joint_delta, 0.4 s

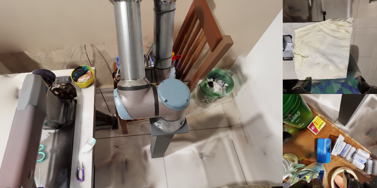R joints 0 -43 154 -202 -93 -41, 120 -559 -166, -4 -3 -100, 75 66 -5, 39. L joints 71 -126 113 -102 -81 -15, 376 337 413, 46 1 -89, 2 100 3, 87. Camera 142 14 765, -4 -49 -87, -99 10 -1

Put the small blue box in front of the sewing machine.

R425674495328491559501
